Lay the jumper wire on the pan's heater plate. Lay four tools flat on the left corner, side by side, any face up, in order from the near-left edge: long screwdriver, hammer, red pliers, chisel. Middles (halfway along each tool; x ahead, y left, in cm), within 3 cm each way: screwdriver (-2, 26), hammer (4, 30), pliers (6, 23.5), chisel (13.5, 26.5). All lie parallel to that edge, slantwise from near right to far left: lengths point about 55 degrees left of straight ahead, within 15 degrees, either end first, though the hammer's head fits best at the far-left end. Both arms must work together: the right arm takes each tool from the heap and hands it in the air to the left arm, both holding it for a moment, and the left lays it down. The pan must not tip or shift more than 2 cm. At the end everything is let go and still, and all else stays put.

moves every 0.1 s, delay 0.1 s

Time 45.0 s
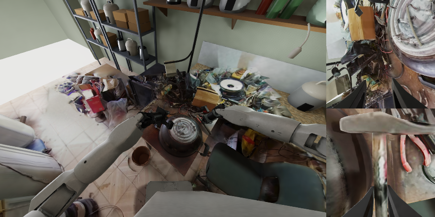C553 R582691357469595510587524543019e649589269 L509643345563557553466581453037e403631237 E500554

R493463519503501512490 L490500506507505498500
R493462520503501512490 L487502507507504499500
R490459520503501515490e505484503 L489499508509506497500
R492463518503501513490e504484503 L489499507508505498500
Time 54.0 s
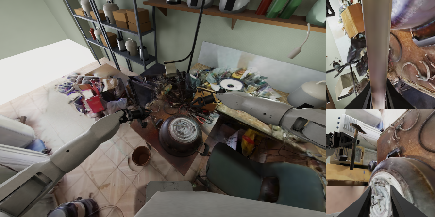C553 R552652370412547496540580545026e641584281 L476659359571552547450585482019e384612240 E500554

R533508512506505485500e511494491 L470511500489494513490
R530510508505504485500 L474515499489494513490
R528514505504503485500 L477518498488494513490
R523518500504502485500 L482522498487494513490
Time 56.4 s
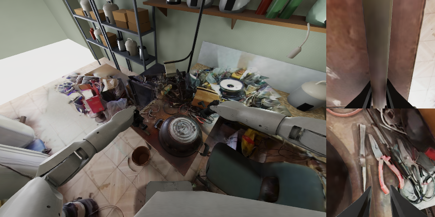C553 R584693372486596522588502547026e641591277 L447706355499600501434500425019e403619261 E500554

R499507501 L498507495
R499508500499500499500 L498507495
R500507500 L498506495
R500504500 L499505494
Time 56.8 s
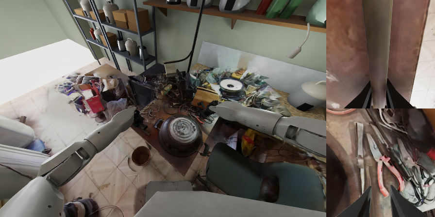C553 R584696373487597521588502547026e640592278 L447707355499600501434500425019e404620261 E500554

L498503494
L498503495
L498502495
L498502495
L499502496
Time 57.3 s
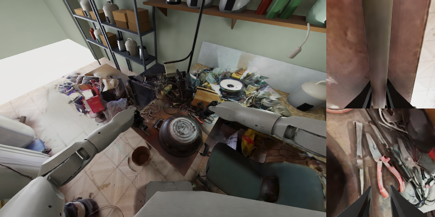C553 R584697373487597521588502547026e639592279 L447708355499600501433499425019e404620261 E500554

L499500497
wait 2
R500502499
R499506499
R499514498499499500500 L500499500500500500514
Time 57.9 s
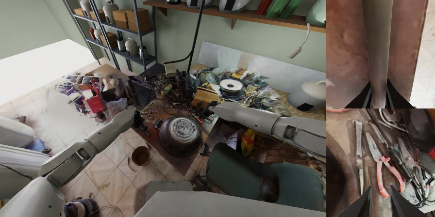C553 R584698373487597521588501547026e638593279 L447708354498600500433499426019e404620261 E500554

R499519497 L500499500500500500512
R498521498 L500498500500500500510
R498520499e490514498
R498517500e490514497 L500493500
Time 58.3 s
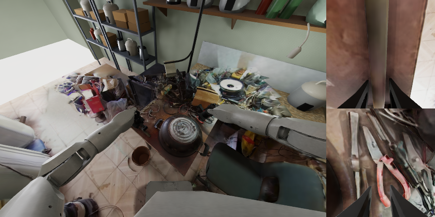C553 R584705372487597520588502548026e635596279 L447708354498600500433498426029e404620261 E500554

R498516498 L500488501
R498509499 L500475501500499499500
R498504501 L498466501499498498500
L500463503498497494508
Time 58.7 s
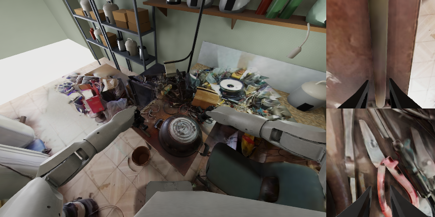C553 R584711372487597520588502548026e632600279 L449703353499600498433498426029e403619261 E500554

L503466504496496491508
R500499500500499500473 L508472501494495488505
R500499500500499500473 L511477499492494486500
R500498501500500500488 L512479499491494485500
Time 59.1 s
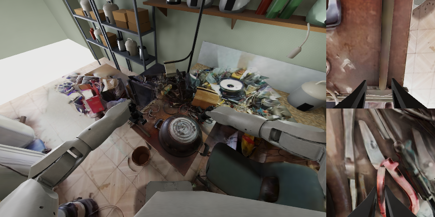C553 R584711372487597520588502548012e632600279 L451691354511599493437502422036e400617261 E500554

R501498501500500500490 L510480499491493485500
R500497501500500500490 L511480499492493484500
R501495501500500500490 L513480499492494484500
R502486501 L512483497491494485500
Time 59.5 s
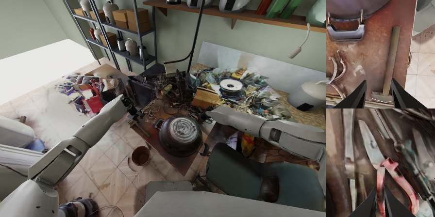C553 R584711372487597520588502548011e632600279 L456680354538591483447506415036e400616262 E500554

R503476502 L512484496491493485500e498495502
R501466501501499502490 L513484496491494485500e496493502
R504456507502500504490e521482492 L509483499492494487500
R505460510503501504490 L503486502495495492500
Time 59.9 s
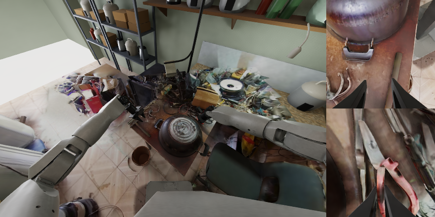C553 R582706369485597517586504550011e635598278 L463674352559577476455506411036e400616262 E500554

R501462507503500507490 L505485502495495491500
R495462502502498510490 L509485498493495488500
R496468500501499509490 L507489498494496490500e495493501
R498464504503499509490 L508491497494496491500e494492501
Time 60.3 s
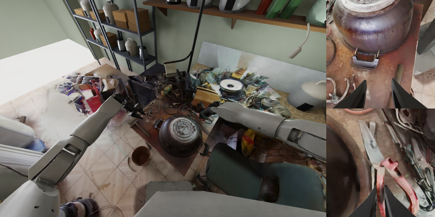C553 R581694369475595518585512551011e642593275 L465666353571566475463506407036e400616262 E500554

R494458505504499512490 L508486499493495490500
R494463504503499510490 L503483504495495490500
R496463505503499509490 L505488502494495490500
R493460502503498512490 L510490500493495489500e501499500
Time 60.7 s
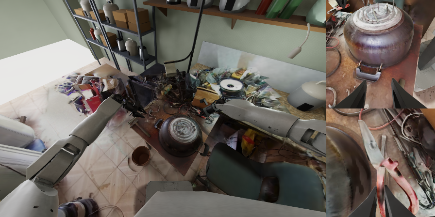C553 R578682370463591520582522553011e647588272 L468660354581553476469504405036e399615263 E500554

R493464502503499511490 L512495497493496490500e500498500
R497462504503499510490e512482495 L511496500494496491500
R494459502503498511490e512481494 L511492504493495489500
R493460505503499510490 L510492505494495490500
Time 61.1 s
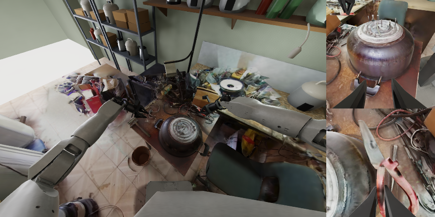C553 R576673369451585521577531555011e651585270 L472659352588540475473500404036e400616262 E500554

R490463505504499511490 L514494502493496489500
R483464500503498514490 L517494501491494486500e509506499
R474470495503497517490 L519495501490494484500e510508498
R470477494503498516490 L518494502491494485500
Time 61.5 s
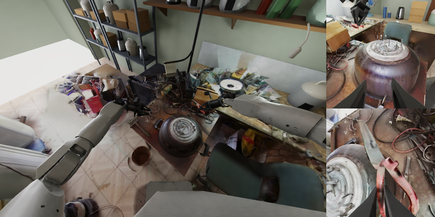C553 R570660369437575521570541559011e653582268 L477653356596520481481496402036e403619262 E500554

R466484492503498516490 L518493503490494485500
R463490488502497516490 L519492503490493484500
R478495492501498510490 L513498501494496490500
R474491493501497510490 L513499500494497491500
